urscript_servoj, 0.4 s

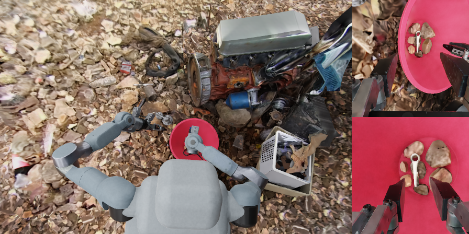R joints -42 64 -29 101 102 -24 81, 385 -67 147, 27 -3 -96, -15 -99 -1, 32. L joints 15 -33 51 -87 -106 42 7, 433 119 221, 7 -68 -73, -21 -72 66, 52. Camera 1 34 1577, 36 0 -93, 4 -100 1
servoj([-0.7261, 1.1246, -0.5008, 1.7600, 1.7826, -0.4141, 1.4202]) # right
rq_move(174) # right
servoj([0.2539, -0.5775, 0.8819, -1.5117, -1.8522, 0.7414, 0.1304]) # left
rq_move(125) # left

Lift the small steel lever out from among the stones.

servoj([-0.6838, 1.1249, -0.5850, 1.6726, 1.7756, -0.3595, 1.3416]) # right
rq_move(176) # right
servoj([0.0497, -0.6481, 1.1856, -1.3833, -1.9251, 0.7359, 0.2687]) # left
rq_move(127) # left
